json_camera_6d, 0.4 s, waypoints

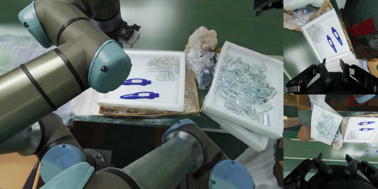R 316 -191 426, 11 -6 99, -99 -6 11, 88. L -92 -140 621, -2 27 96, -50 83 -24, 54. Camera 761, -5 -42 -90
{"right": {"position": [0.316, -0.191, 0.426], "rotation": [-0.051, 0.996, 0.070, -0.992, -0.059, 0.111], "gripper": 0.088}, "left": {"position": [-0.092, -0.140, 0.621], "rotation": [0.863, 0.491, -0.117, -0.504, 0.828, -0.244], "gripper": 0.054}}

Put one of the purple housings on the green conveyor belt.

{"right": {"position": [0.316, -0.191, 0.426], "rotation": [-0.051, 0.996, 0.070, -0.992, -0.059, 0.111], "gripper": 0.088}, "left": {"position": [-0.047, -0.098, 0.697], "rotation": [0.993, 0.095, -0.076, -0.117, 0.914, -0.387], "gripper": 0.054}}
